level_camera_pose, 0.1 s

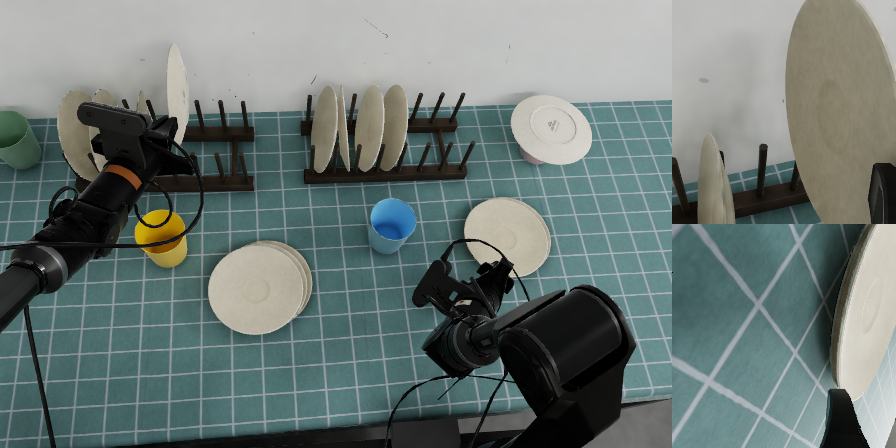R 325 841 305, 50 58 65, 32 -81 48, 43. L -183 690 470, 28 34 90, 96 -9 -26, 3. Camera 910, 8 90 42, 100 -9 0
R581710326550558565532419548043 L454673367528534590596491474003

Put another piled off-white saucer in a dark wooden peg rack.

R581714328550554568530416544043 L454680368527541587596490475000
